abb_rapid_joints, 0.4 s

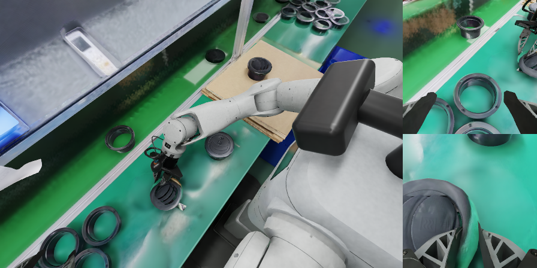R joints -48 -72 18 -86 14 40 40, 352 157 31, 0 62 -78, 100 -1 0, 20. L joints 104 -33 -124 -79 -15 13 -89, 368 451 201, 47 -60 -64, -79 -61 0, 82. Camera 109 197 755, 30 -38 -87, -78 -62 0
T_ROB_R: MoveAbsJ [-48.0,-71.5,18.3,-86.2,14.1,40.2,39.6], vmax, fine, tool0;
T_ROB_R: g_MoveTo 20.0;
T_ROB_L: MoveAbsJ [103.6,-32.6,-124.3,-78.6,-14.6,13.3,-88.5], vmax, fine, tool0;
T_ROB_L: g_MoveTo 82.2;

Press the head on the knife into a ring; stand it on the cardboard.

T_ROB_R: MoveAbsJ [-47.6,-70.9,18.4,-87.8,14.0,41.6,39.7], vmax, fine, tool0;
T_ROB_R: g_MoveTo 0.0;
